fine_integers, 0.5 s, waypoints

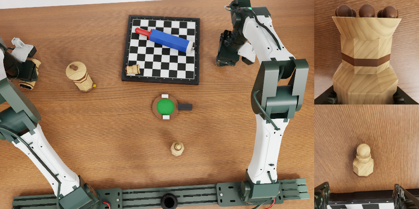R 469 -216 55, 7 17 -98, -96 28 -2, 63. L 433 477 44, 9 -3 -100, -21 -98 1, 46. Camera 8 26 895, 33 0 -94, -5 -100 -1
46917,-21569,5531,-17915,23805,1419,6322,43282,47681,4370,30981,-3306,1386,4576

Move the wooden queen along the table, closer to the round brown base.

46131,-24562,8288,-16696,22108,3390,5652,37003,47196,7272,30354,-7780,1690,0
